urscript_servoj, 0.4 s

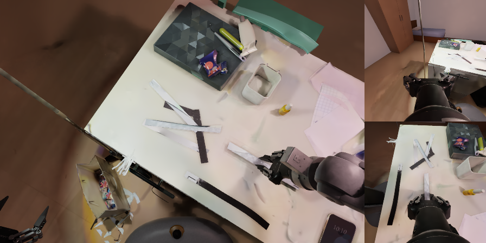R joints 41 30 -125 110 71 -19 -4, 376 -262 23, 23 30 -93, 82 -57 2, 21. L joints 130 -70 -73 -135 -28 31 30, 297 343 155, 77 -21 -60, -27 -96 -1, 102. Camera 303 -30 890, 23 -1 -97, -5 -100 0
servoj([0.7205, 0.5184, -2.1897, 1.9225, 1.2411, -0.3305, -0.0756]) # right
rq_move(202) # right
servoj([2.2655, -1.2303, -1.2800, -2.3638, -0.4810, 0.5326, 0.5220]) # left
rq_move(0) # left

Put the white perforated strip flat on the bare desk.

servoj([0.6926, 0.5284, -2.1929, 1.8969, 1.2304, -0.3077, -0.0874]) # right
rq_move(209) # right
